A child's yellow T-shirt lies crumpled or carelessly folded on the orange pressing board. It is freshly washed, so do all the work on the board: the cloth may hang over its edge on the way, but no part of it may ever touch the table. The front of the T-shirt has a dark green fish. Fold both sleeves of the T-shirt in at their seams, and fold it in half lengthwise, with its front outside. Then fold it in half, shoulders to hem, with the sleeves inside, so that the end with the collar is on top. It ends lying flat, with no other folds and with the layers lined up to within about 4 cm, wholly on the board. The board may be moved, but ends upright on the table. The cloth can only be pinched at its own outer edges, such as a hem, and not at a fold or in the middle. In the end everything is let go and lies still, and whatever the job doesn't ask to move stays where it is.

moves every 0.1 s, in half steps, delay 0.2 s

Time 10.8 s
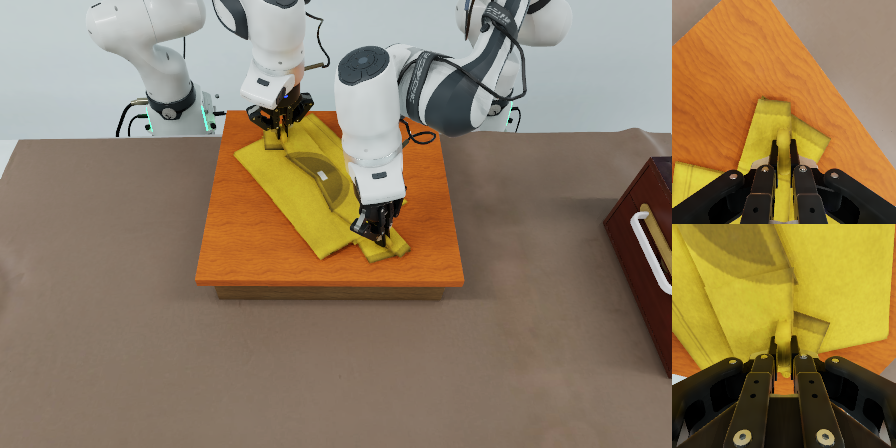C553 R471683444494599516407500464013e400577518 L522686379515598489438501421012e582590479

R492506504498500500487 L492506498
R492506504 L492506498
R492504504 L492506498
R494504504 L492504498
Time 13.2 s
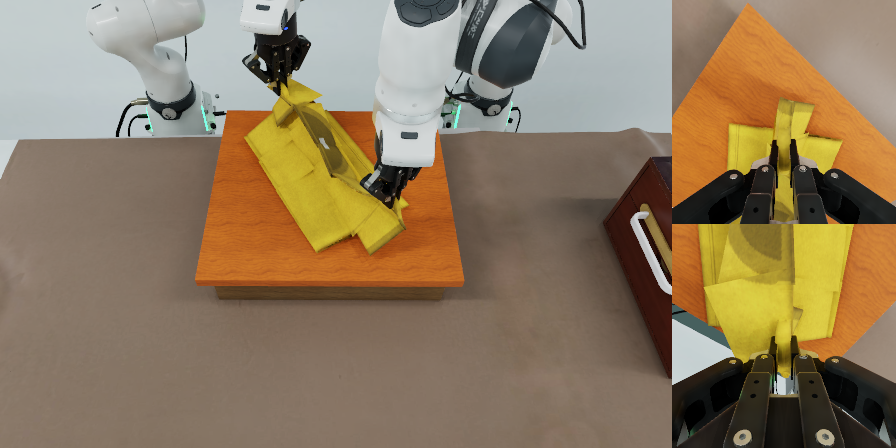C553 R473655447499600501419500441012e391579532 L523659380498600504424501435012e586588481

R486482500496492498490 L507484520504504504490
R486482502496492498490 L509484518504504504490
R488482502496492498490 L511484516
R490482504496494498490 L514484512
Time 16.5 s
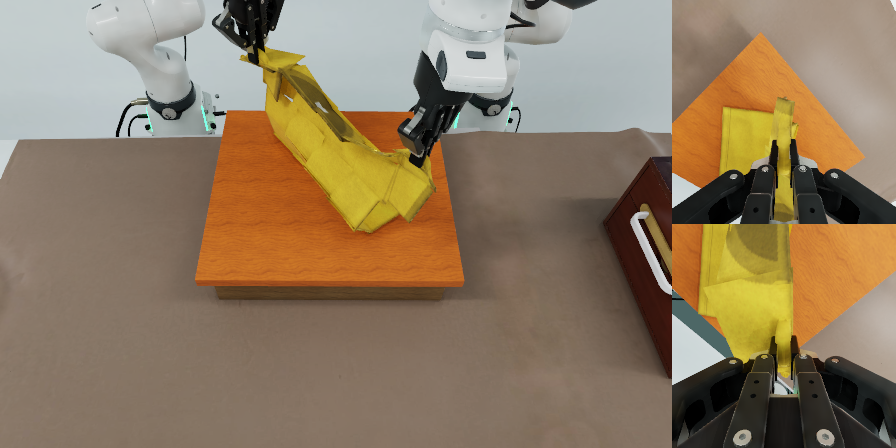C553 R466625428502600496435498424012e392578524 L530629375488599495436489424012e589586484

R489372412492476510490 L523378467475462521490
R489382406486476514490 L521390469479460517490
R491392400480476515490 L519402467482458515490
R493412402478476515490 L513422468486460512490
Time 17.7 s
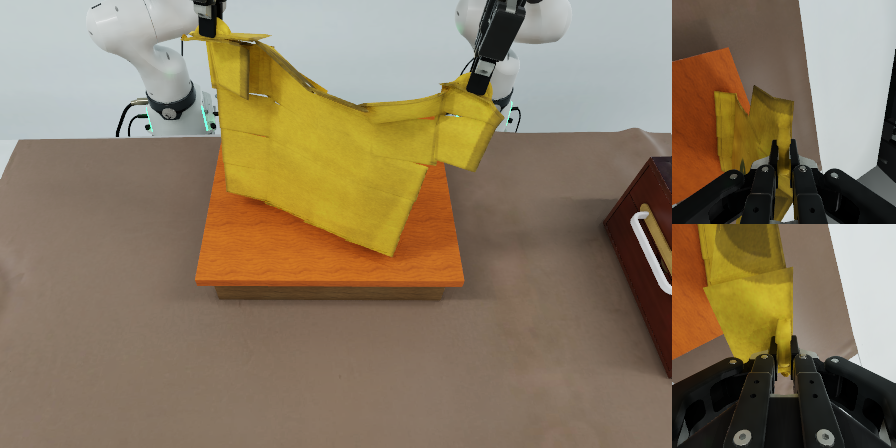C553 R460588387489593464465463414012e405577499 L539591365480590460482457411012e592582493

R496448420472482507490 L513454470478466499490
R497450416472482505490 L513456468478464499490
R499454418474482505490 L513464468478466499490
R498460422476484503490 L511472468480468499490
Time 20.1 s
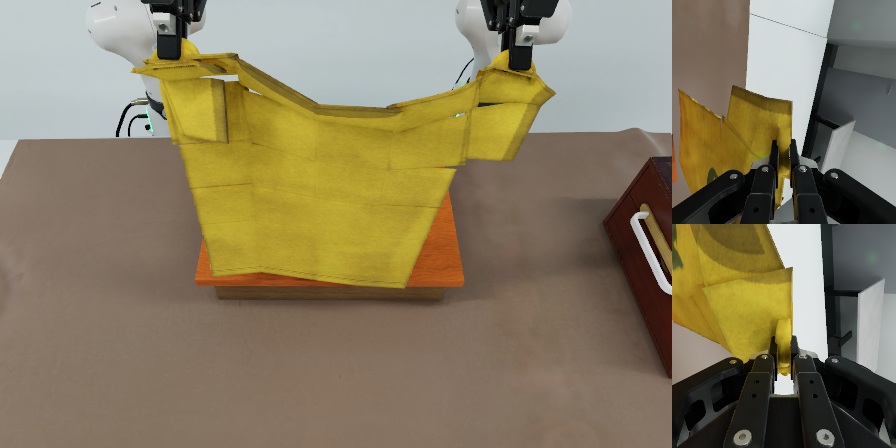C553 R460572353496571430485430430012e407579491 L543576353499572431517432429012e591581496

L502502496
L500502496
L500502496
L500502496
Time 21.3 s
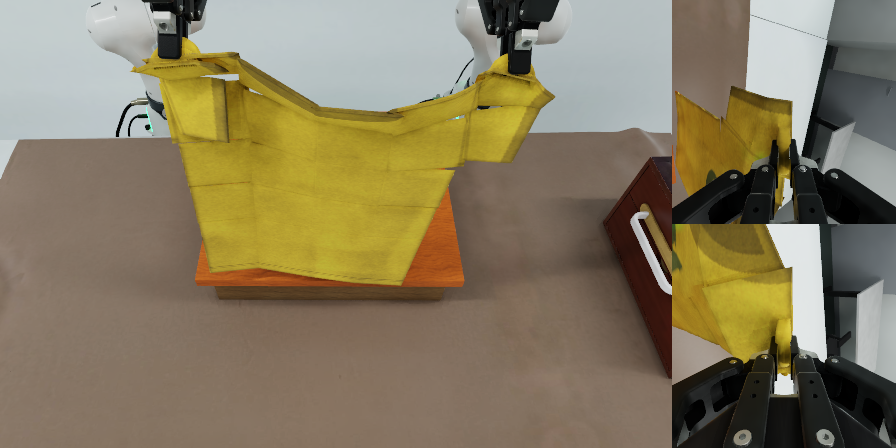C553 R460572352496571430486430430012e407579491 L543576352500572431517432429012e591582495

hold
hold
hold
hold
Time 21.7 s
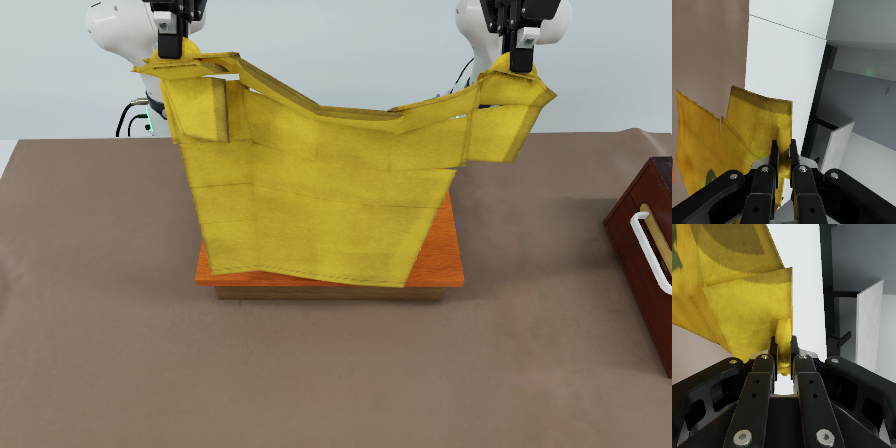C553 R460572352496571430486430430012e407579491 L543576352500572431518432429012e591582495

hold
hold
hold
hold
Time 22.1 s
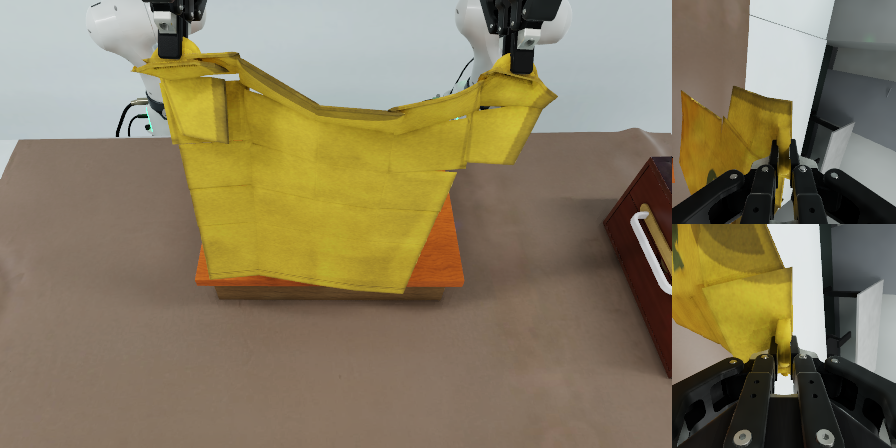C553 R460572352496571430486430430012e407579491 L543576352500572431518432429012e591582495

hold
hold
hold
hold
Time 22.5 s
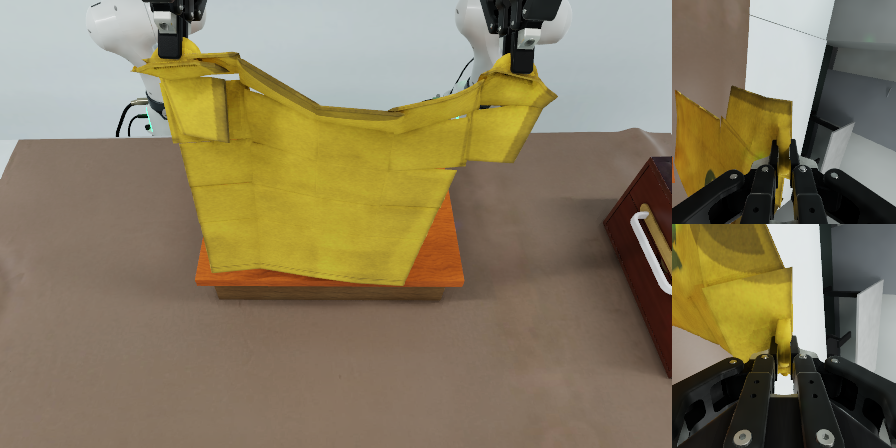C553 R460572352496571430486430430012e407579491 L543576352500572431518432429012e591582495

hold
hold
hold
hold
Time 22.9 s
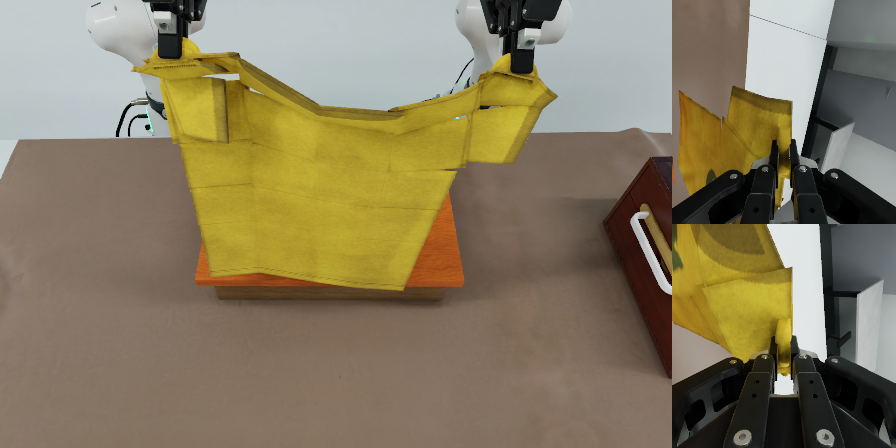C553 R460572352496571430486430430012e407579491 L543576352500572431518432429012e591582495

hold
hold
hold
hold
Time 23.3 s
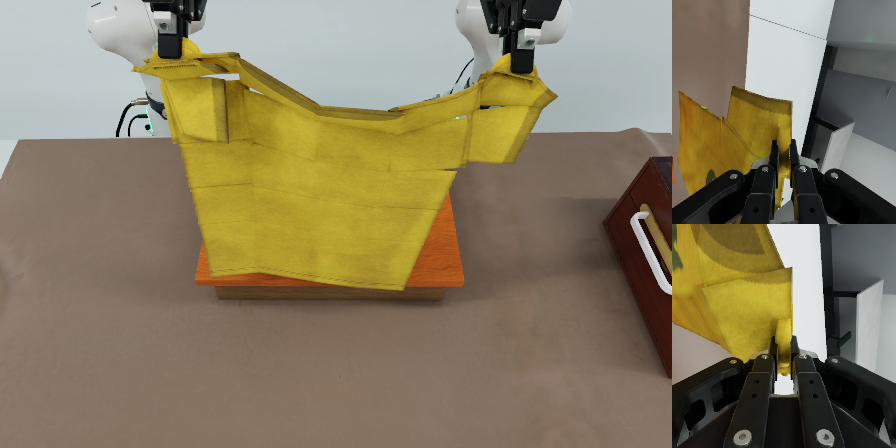C553 R460572352496571430486430430012e407579491 L543576352500572431518432429012e591582495

hold
hold
hold
hold
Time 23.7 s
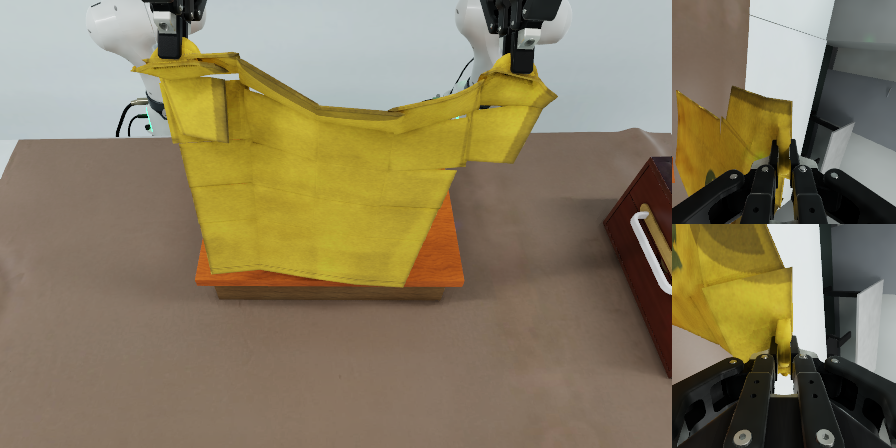C553 R460572352496571430486430430012e407579491 L543576352500572431518432429012e591582495

hold
hold
hold
hold
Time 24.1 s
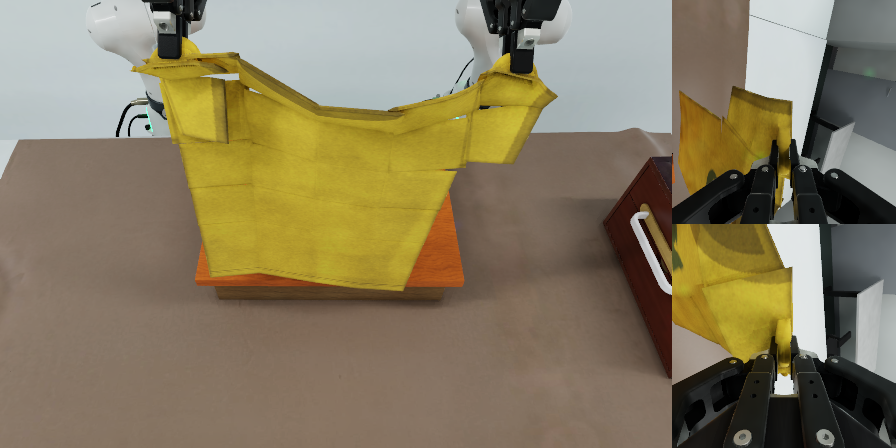C553 R460572352496571430486430430012e407579491 L543576352500572431517432429012e591582495

hold
hold
hold
hold
hold
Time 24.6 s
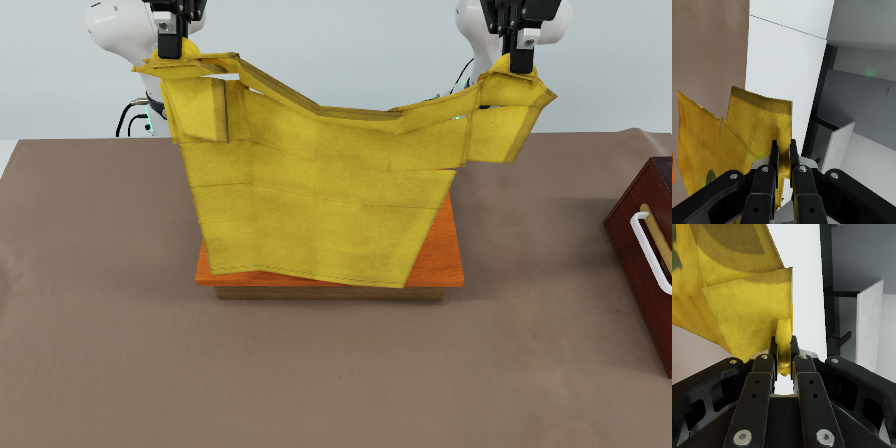C553 R460572352496571430486430430012e407579491 L543576352500572431517432429012e591582495

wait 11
R502506500504498500490 L500508500
R504514498 L502514498504502500490
R508528492512496500490 L506530494510502500490
R512542486516496500490 L510544488516504500490
R519554481520494499490 L515554480518504501490
R527560471522492497490 L515558472520504501490
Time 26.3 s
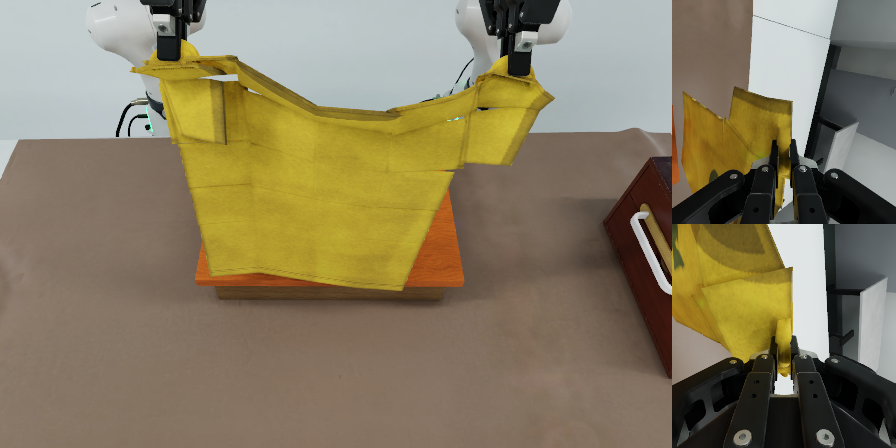C553 R459574353495573432486432428012e407579491 L543578353499574433517434427012e591582494

R529556477522490497490 L515552480520506501490
R528550485522490495490 L510546490522506501490
R526538515522492495490 L507532520524506501490
R523528543520492495490 L507520546526506503490
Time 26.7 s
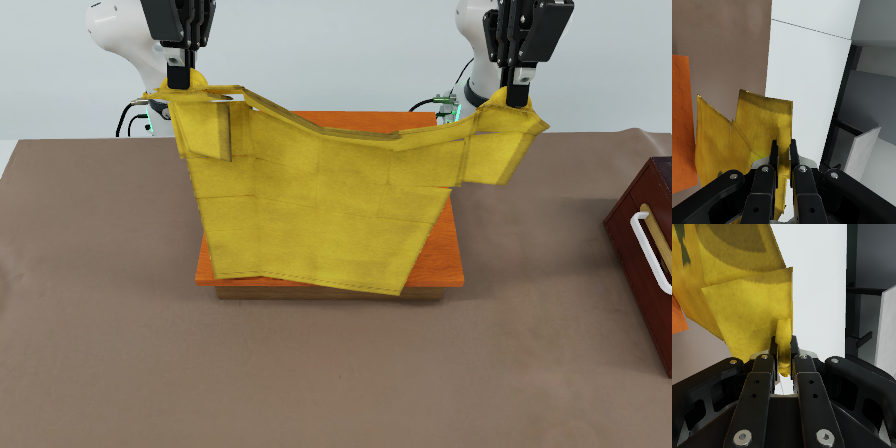C553 R460582353495579439487439422012e408580488 L545587352498581442514442419012e591583492

R520520567518492495490 L506512566524506503490
R519516585516492494490 L508508580522506501490
R515516599512492496490 L509508588516504500490
R511518608508494496490 L513508596510502500490
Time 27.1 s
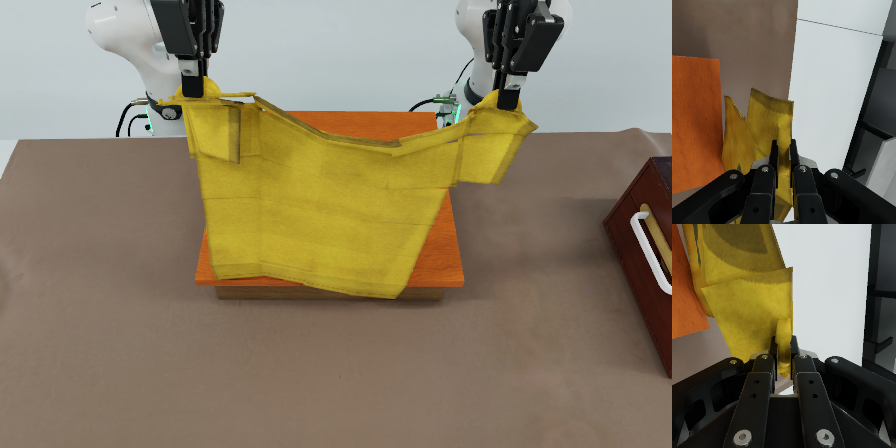C553 R462586358496585447488447416012e408580488 L545591359496588454512454412012e591583491

R508528614506494496490 L515518603
R506536616504496496490 L519530609
R505534588 L521530587
R506544580502500494490 L522542579
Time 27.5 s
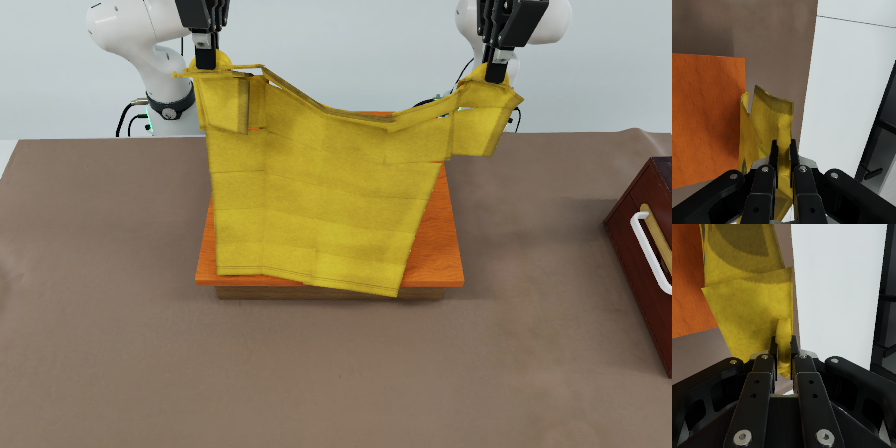C553 R463587371497586450491450414012e405578497 L544591371494591459509460409012e592581498

R508556574500500494490 L520554573
R510564574500500492490 L518564571496496500490
R512570580500500492490 L518572575496494502490
R509572586500500492490 L518572581494494502490
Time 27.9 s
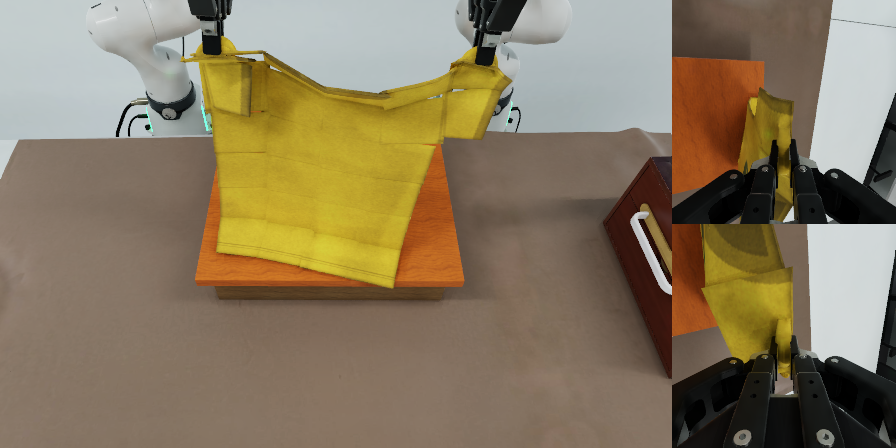C553 R462592383496587451492451413012e400576508 L544596384495592461508461408012e595579511

R507572588498502492490 L515572583494494502490
R506556568498502492490 L514556566494494502490
R506558568498500492490 L510558566494494502490
R506560568498500492490 L506560566494494504490
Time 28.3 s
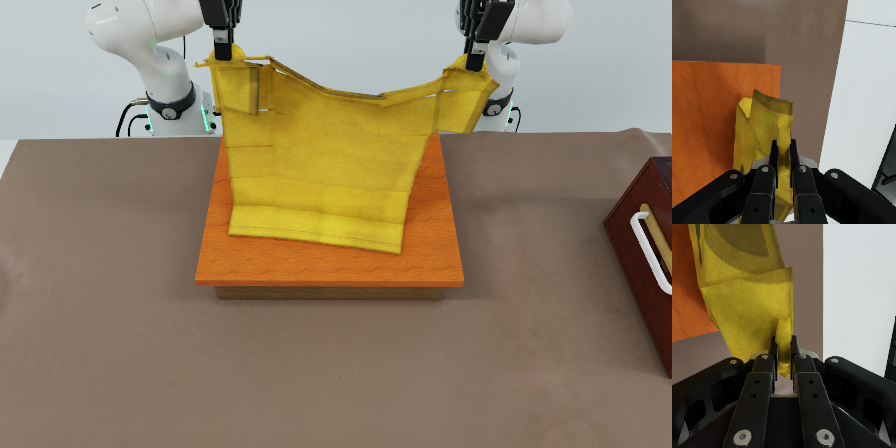C553 R462601393496587451492451413012e395577518 L545605394495592462507462408012e597578524

R508568574498500492490 L504570570494496504490
R508554560498500494490 L504556556494494504490
R506558562498498494490 L504560558492496504490
R504562562498498494490 L504562560492496504490
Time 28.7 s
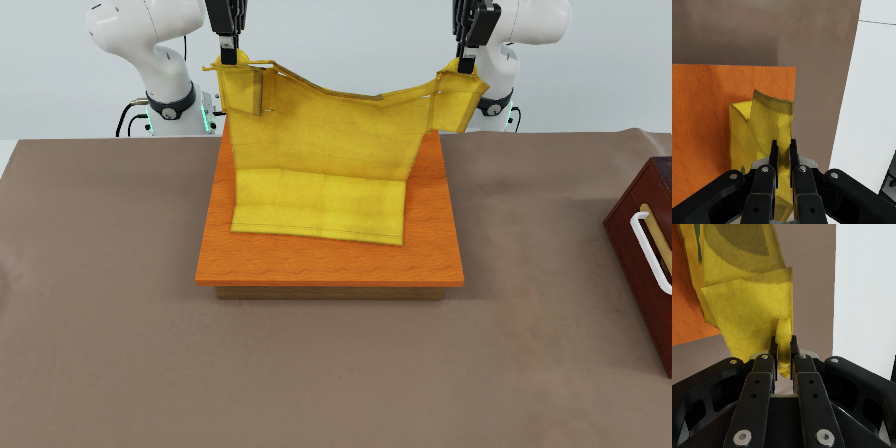C553 R462611404497587451492451413012e390578527 L545614404496593462506463407012e599580535

R506572568498498492490 L502572566492498506490
R506558556498498492490 L502558554492496506490
R504558560498498492490 L504560556492496504490
R502558562498498492490 L504560560492496504490
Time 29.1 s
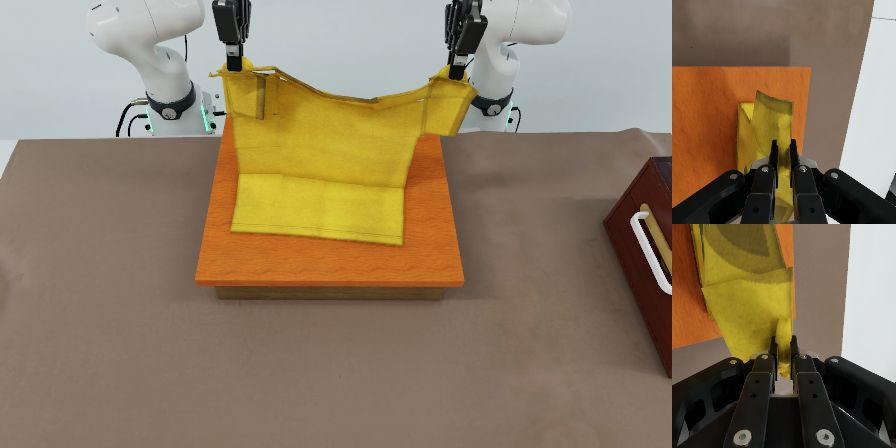C553 R461620411497587451494451413012e386580534 L545623411495592462504462407012e601582543

R502566570498498492490 L500568566494498504490
R504552556498498492490 L500554554492496504490
R502554562496500494490 L500554556492496506490
R500554566496500494490 L498556560492496506490
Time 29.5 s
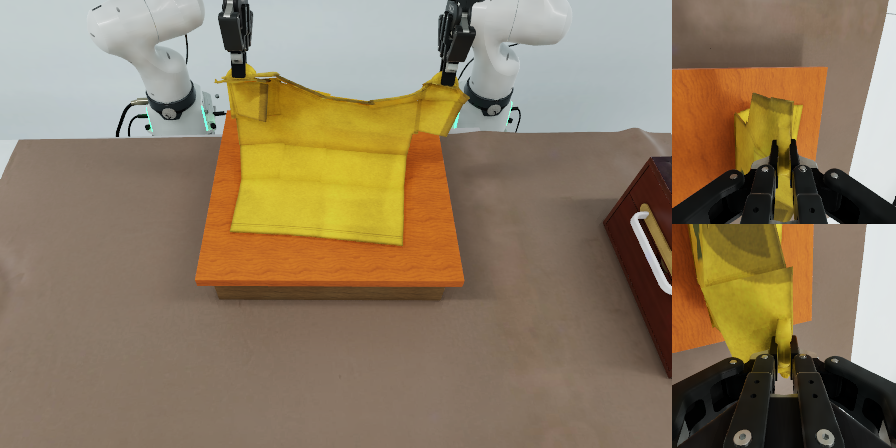C553 R461627418498588452495452413012e382583539 L544631418495593463503463407012e603585549

R500562572496500494490 L496562570492496506490
R502548560496500492490 L498550556492496504490
R498548562496500492490 L500550560490496504490
R498550564496500492490 L500552562490496504490
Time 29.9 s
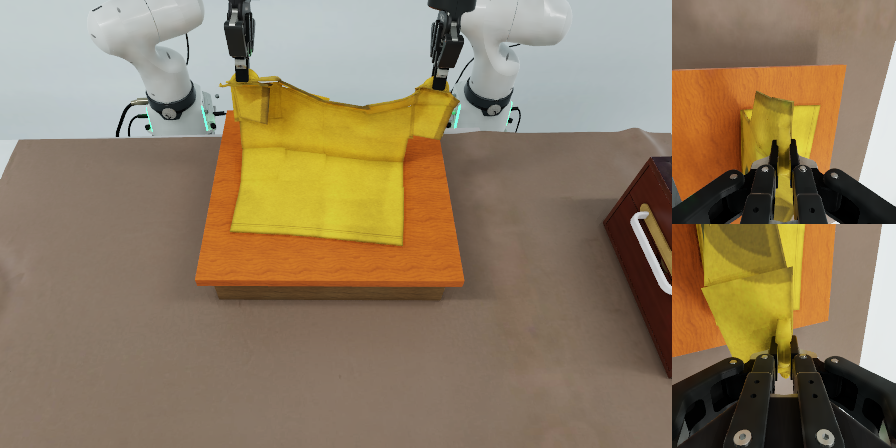C553 R460636427498588452496452413012e378586545 L543639426494593463501463407012e605588556

R498558572498498492490 L498560570490496506490
R500546558496500494490 L498548556490496506490
R498548560494502496490 L500550558488494504490
R498550562492504498490 L500552560486492500490
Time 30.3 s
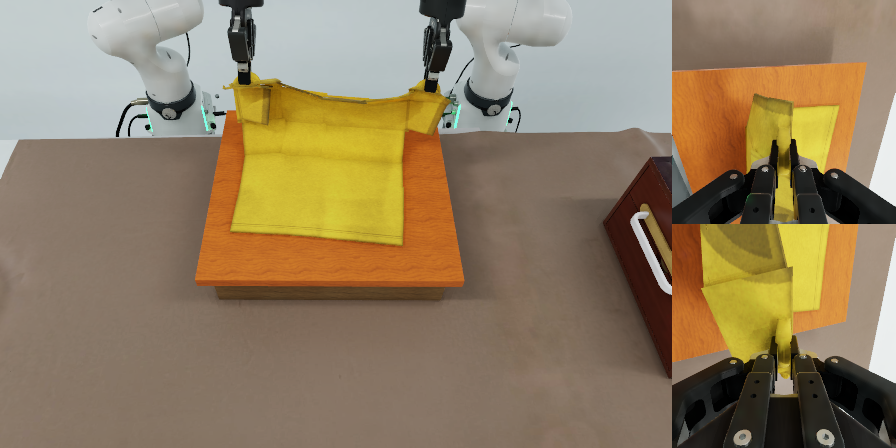C553 R459645437498588452498452412012e372591550 L542648436495593463499463407012e608593563

R498558570490506500490 L498558566484490498490
R498546556492504498490 L500546552486492500490
R494548558488506502490 L502546552482490495490
R494550558486508506490 L504550552478488493490
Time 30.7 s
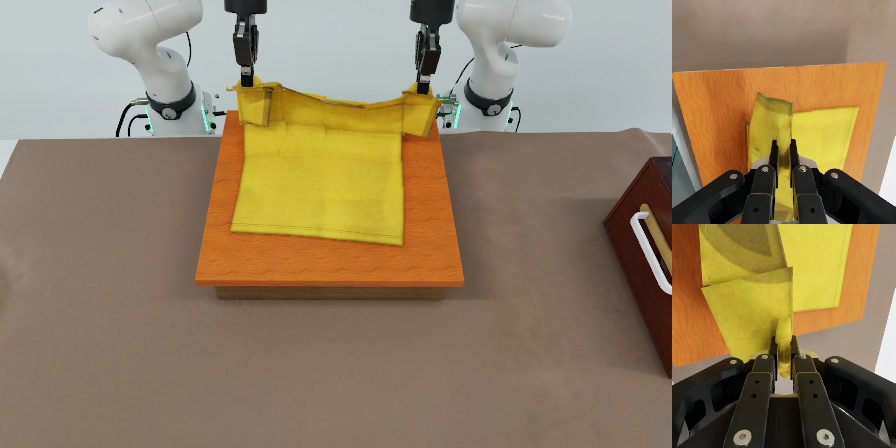C553 R458653445495586450498450414012e368595554 L540656445498592461499461408012e611597569

R494556562484510508490 L500554556476488491490
R494564564480510511490 L502562556468490487490
R494570562476510513490 L506564550464492485490
R494570556472508515490 L511564542460494485490
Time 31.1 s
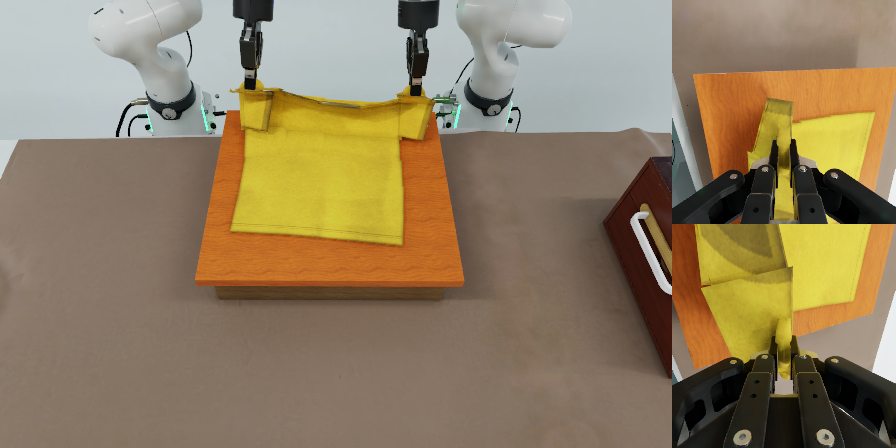C553 R458660452490583445499445417012e366599558 L539664452505590457498457410012e612602574

R494570550472508515490 L515562534458494485490
R495556538476506513490 L515546520462496489490
R497544528482506509490 L514532510468496493490
R501526518490504504522 L512512500476498501522
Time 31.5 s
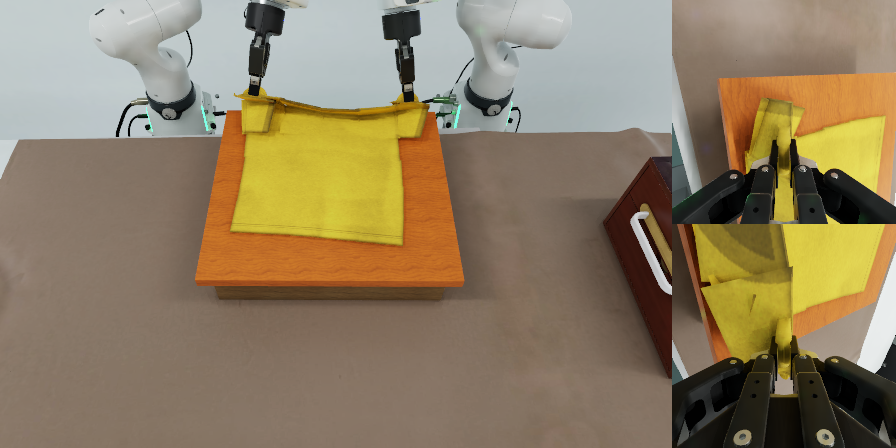C553 R457671460481573435503434425012e366601561 L539675460517583446494446416012e613609580

R506516512496504500522 L508498494484498506522e513544528
R506510508500504498522 L506490492488500508522e513538522
R506508506502504498514 L504488490488500508513
R508508506 L504488490488500506500
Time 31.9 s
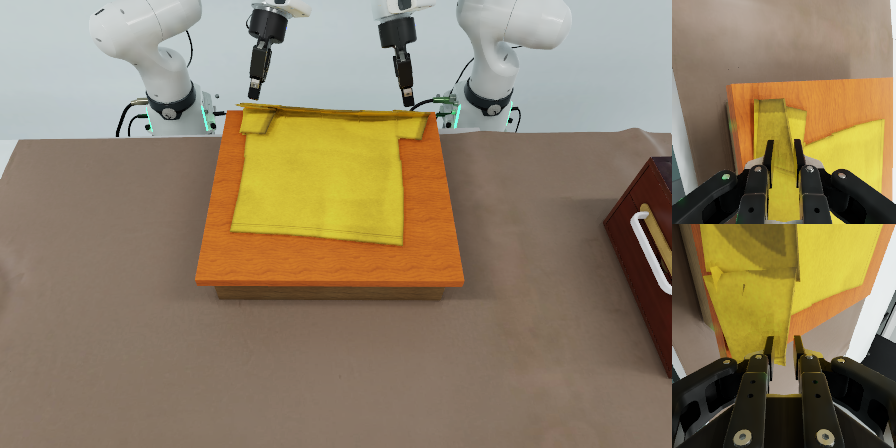C553 R456674463477568430504429430032e367603563 L540679462520578441492441420033e614613583

R508508506 L504488490488500506500
R508506506 L506488490490500506500
R508504502 L506490492490500504500
R506502500 L504492496494500504500
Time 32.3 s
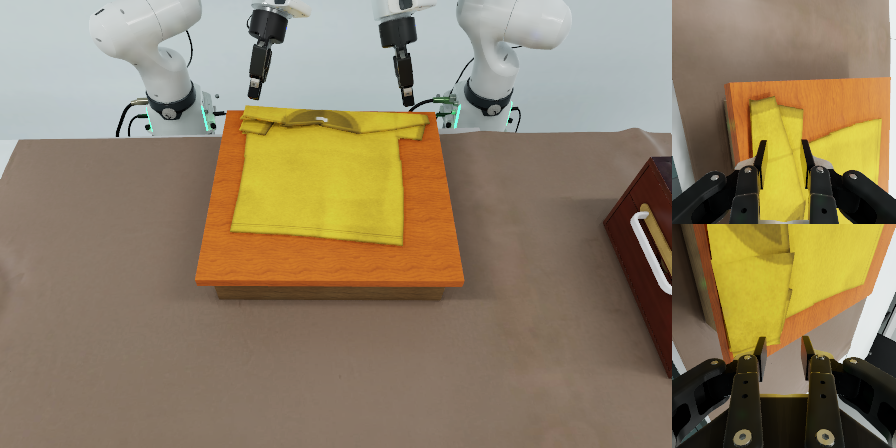C553 R456675463477568430503429430033e367603563 L540679461519577439493439421033e615615584

R506500500
R508498500 L498500504
R506500502 L496504504
R506502502 L496506504
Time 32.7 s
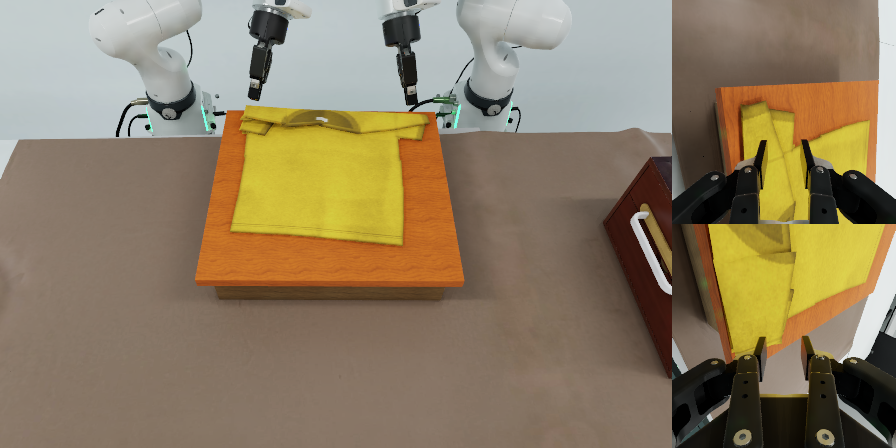C553 R456675463477568431502429430033e368603564 L541677460518574436494436424033e616618586

R502504502 L496506502
R504488510 L494490510
R507470520 L491474520
R501448522506498496500 L493448526508500502500
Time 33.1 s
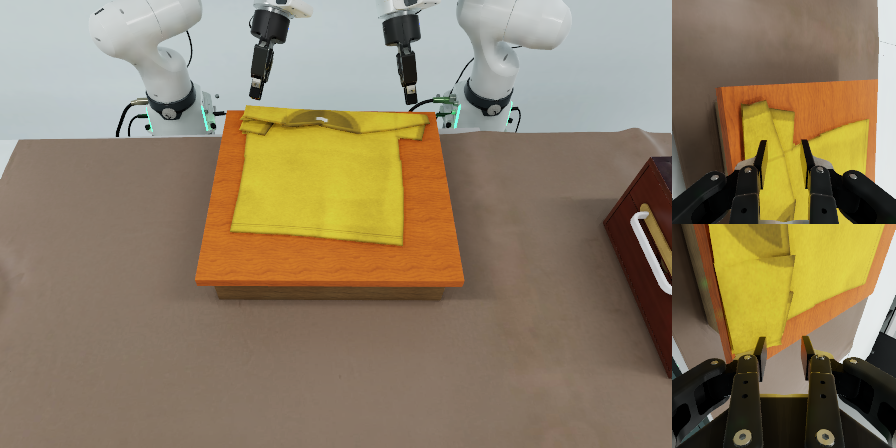C553 R457675463477568431502429429033e368603564 L541677461518574436494436424033e616618586

R493432522512498494500 L497424530514500506500
R470438495524494487500 L512426510524502513500
R447450468533492479500 L528436489532506515500
R447466464527492481500 L531458481528504511500e500482488
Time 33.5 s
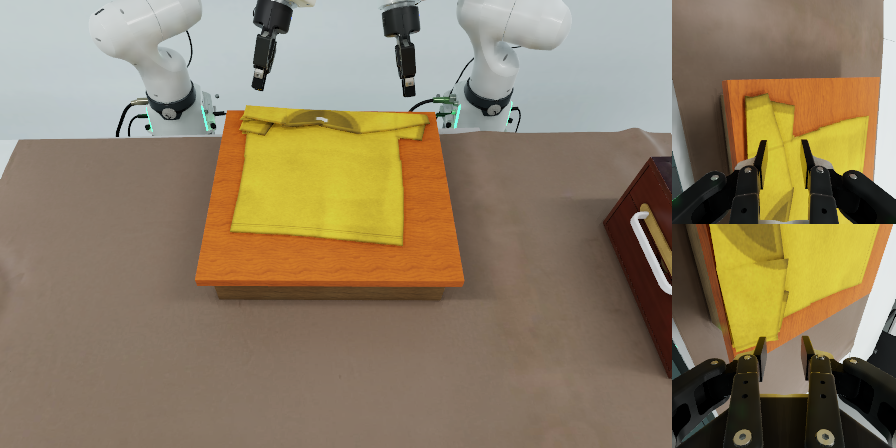C553 R459669465477571433501431427033e367602563 L539672463515578439496438421033e619618585

R437478456527490479500 L535472473532506513500e491470484
R433486452529488477500 L537480467534506513500
R441492460523488479500 L533486469530504511500
R439492454525488475500 L535486463536504513500
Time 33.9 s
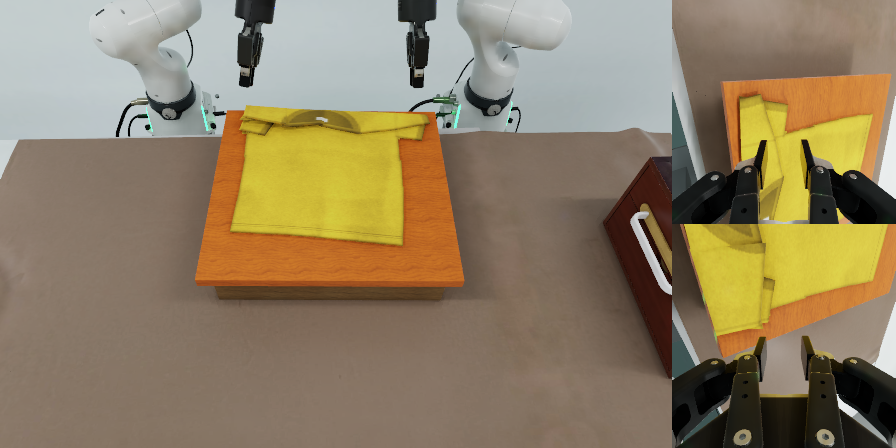C553 R453664459484583446495445417033e362602559 L543666461505586449499449414033e622616583

R438492448527488475500e454528495 L533490459539504517500
R445494454523488479500e462524497 L527492465538504513500
R442492448525488477500 L527488459540506515500
R440490444527488477500 L527484457544506515500
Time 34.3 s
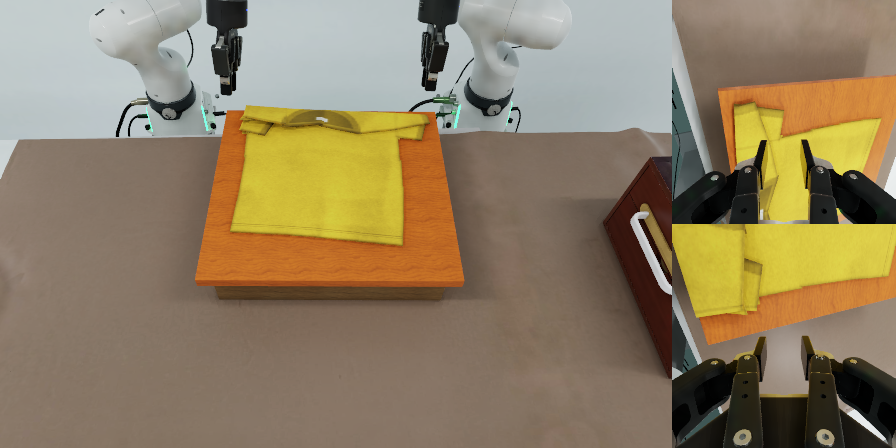C553 R444663451496593463491462408033e358603557 L548664456493592462502462407033e621611580

R449488452521488481500 L523484461538504513500
R448488446525488479500 L527482455542504515500
R450490446529488481500 L529484453542504515500
R457496453526488485500 L529486455538504513500
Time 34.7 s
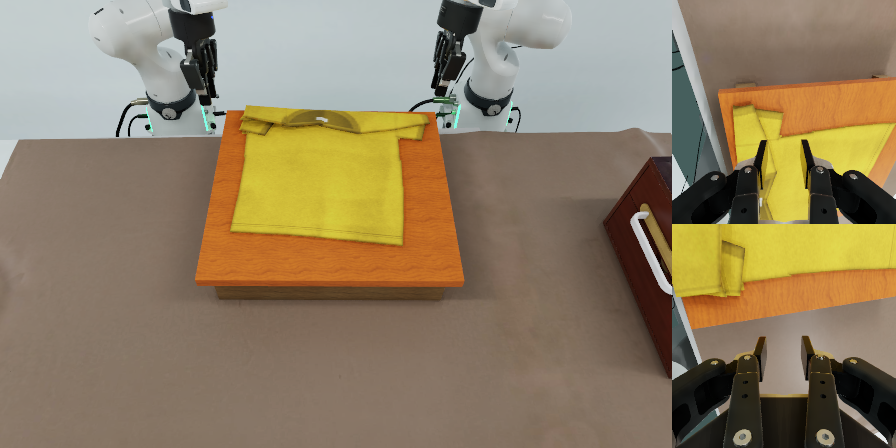C553 R437661444507596473489474404033e356602554 L551662453484596475502475403033e621605574

R461498455528490487500 L525488459530504509500
R469500463526490489500 L521490465524504505500
R475500469524490491500 L517492473520502503500
R481500475522488491500 L517492479518502503500
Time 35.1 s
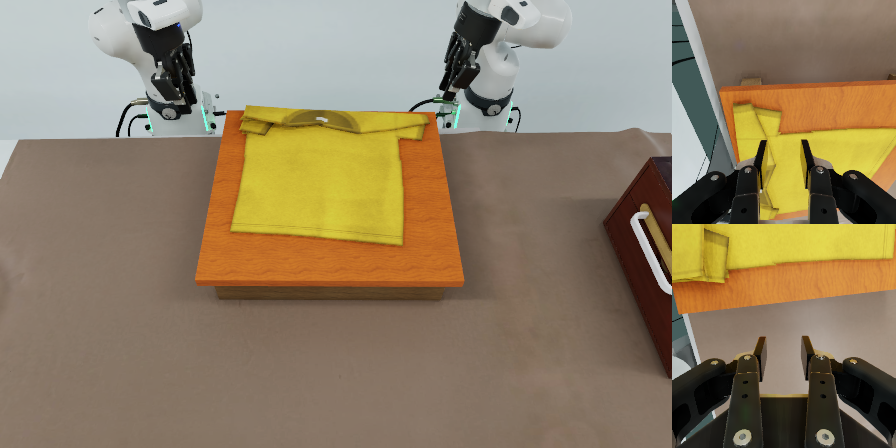C553 R429660435517598486488488401033e356598549 L554661448476596489501489401033e620597566

R487500482518488491500 L519494479516502502500
R494500492514488492500 L519496481512500500500
R498502496512488492500 L517496481510500498500
R500502500512488492500 L517498483510500498500
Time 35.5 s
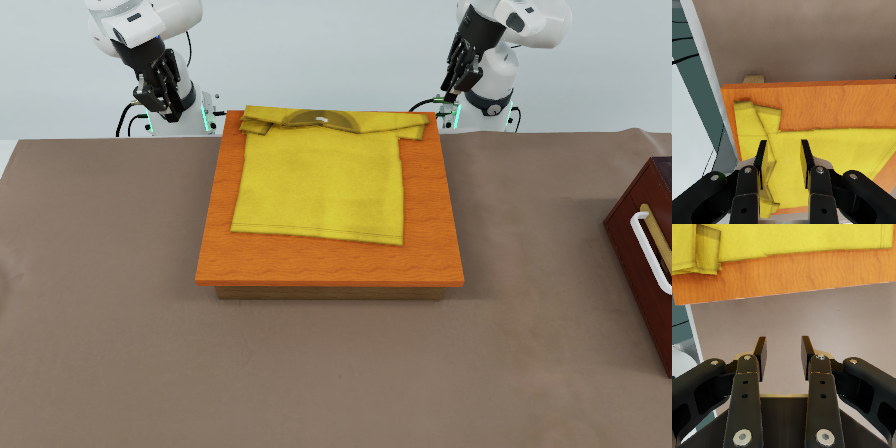C553 R425659431521598493488495401033e358594544 L554660447474596493501493400033e619595563

R500502500512488492500 L516498485510500498500
R498500498512488492500 L516498485510500498500
R500502498512488492500 L516498485510500498500
R504502502510488494500 L514498484508500498500
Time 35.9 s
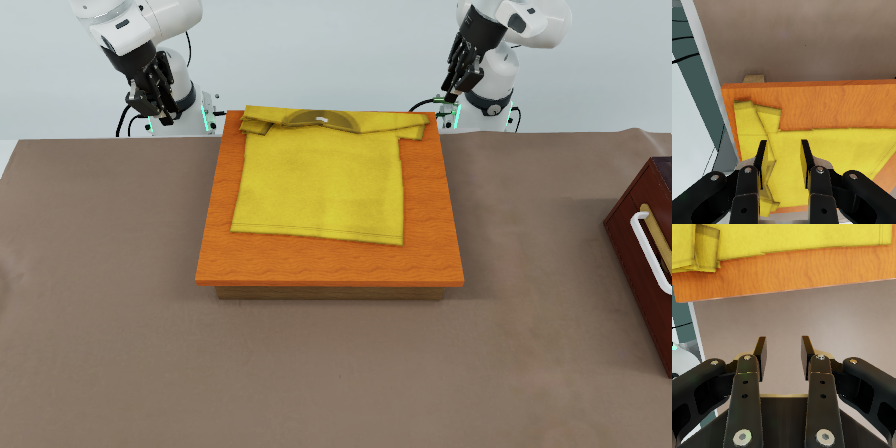C553 R423659429523597497489500401033e359592541 L554660447473596494501494400033e619594562

R508504506506488496500 L508502486506500498500
R510504508504488496500 L502504492
R512504512504488496500
R510504512504488496500 L498500504
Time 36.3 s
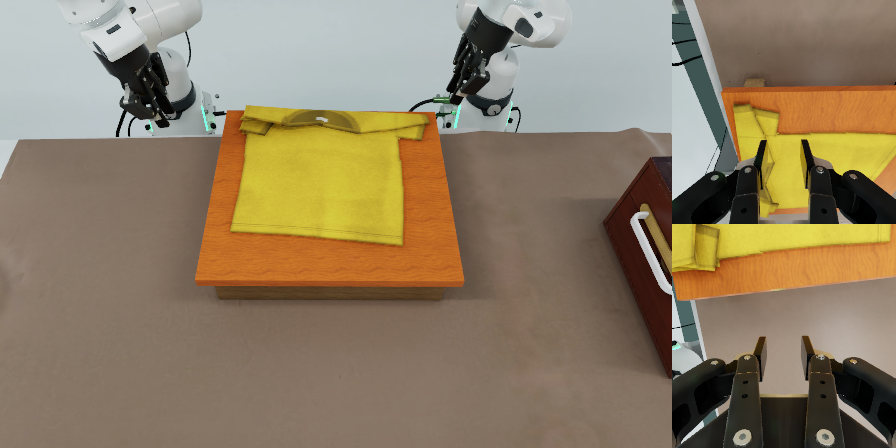C553 R422658427524597500489503401033e359591539 L557659445474597497501497400033e617592560

R508504510504490498500 L498498506
R506502506502494498500 L500498506
R504500502 L500498506
L500498506
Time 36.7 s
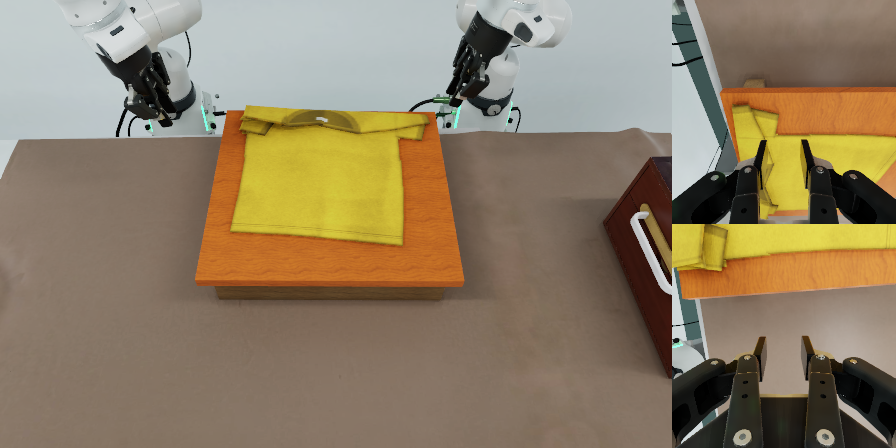C553 R423659429525597502493504400033e358591538 L556660444474597499501499400033e616591558

L500498506
L500498506
L500498506
L500498506
L500500506
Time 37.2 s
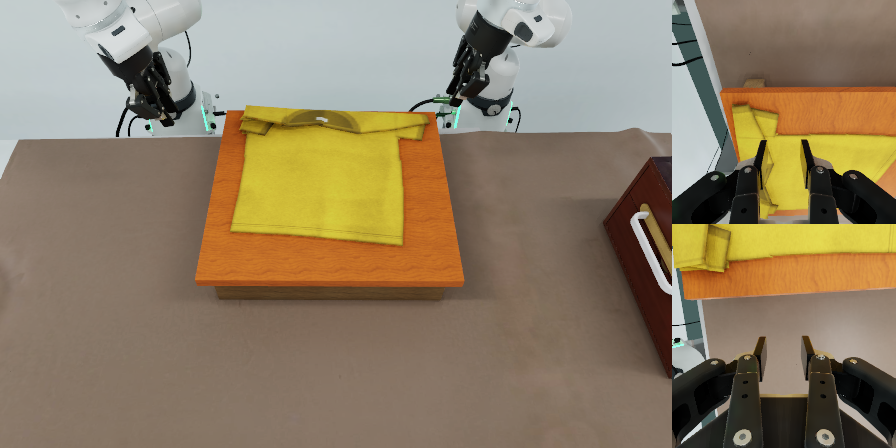C553 R424659429526597503494505400033e358591537 L556660444474597498501498400033e616591558

L500504506
L500506504
L500508502
L500506500
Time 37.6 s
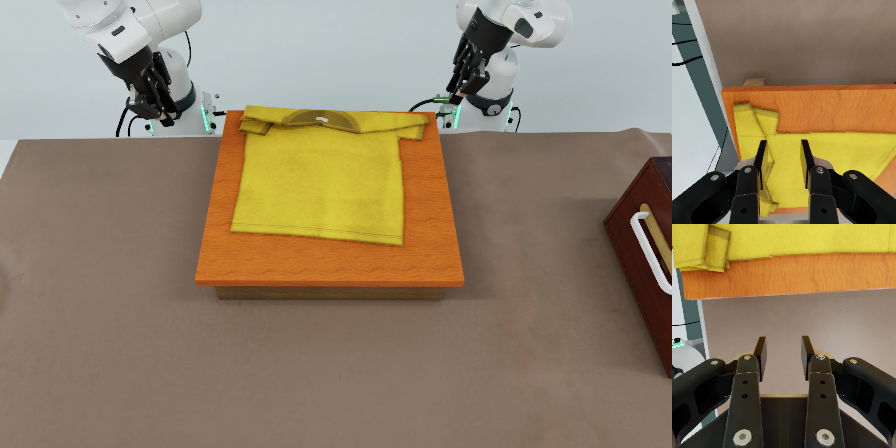C553 R424659429526597503494505400033e358591537 L556659445474597498500498400033e616591559

hold
hold
hold
hold
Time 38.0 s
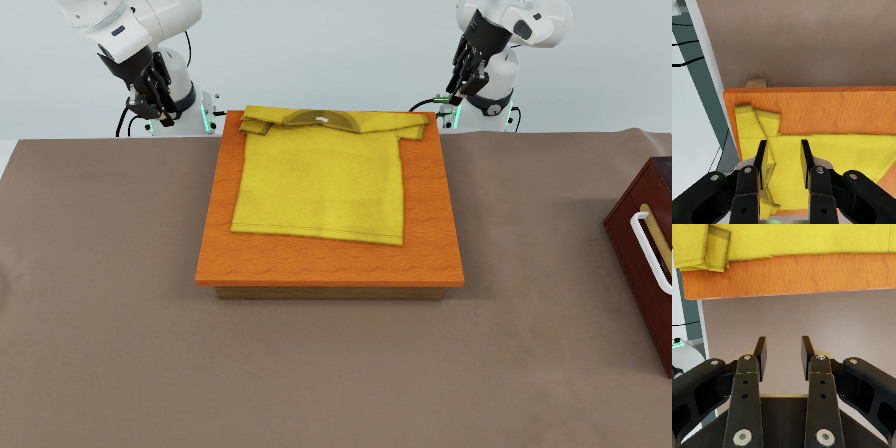C553 R424659429526597503494505400033e358591537 L556660445474597498500498400033e617592559

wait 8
R512504490 L494502502500506498500
R527508481 L490502502498512498500
R547516463498502498500 L482504503498524496500
R568522446 L476506501496534494500
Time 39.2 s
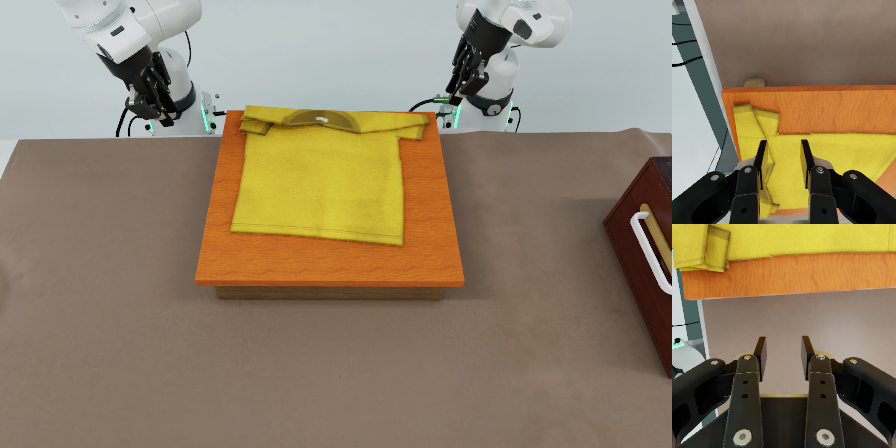C553 R424659429526596503494505400033e358591537 L556660445474597498500497400033e617592559

R576524440 L478508499496536494500
R580526436498500500500 L478510493496540492500
R582524433498502500500 L478512489496540490500
R582524431 L478512487496542488500
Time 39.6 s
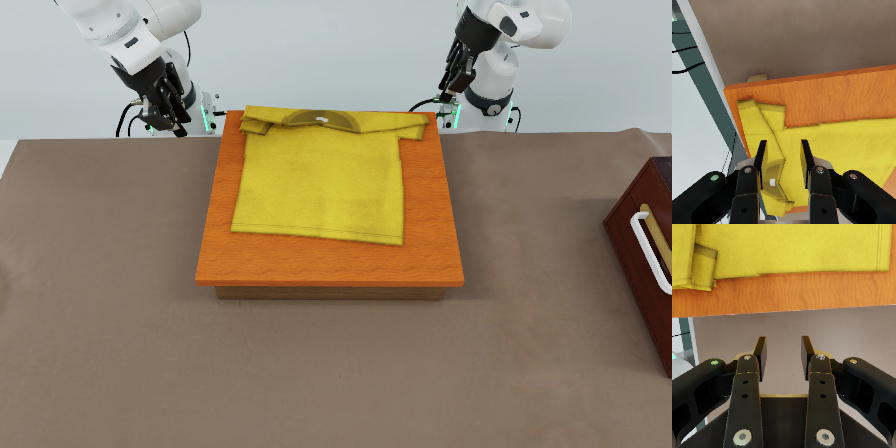C553 R431662423528596502494504400033e361587531 L552660448474597499488495401033e619591558

R582522431498504498500 L476512485496542486500
R582522429498504496500 L479510481496544486500
R582522431 L479506479496544486500
R582522431498502496500 L479506477496544486500
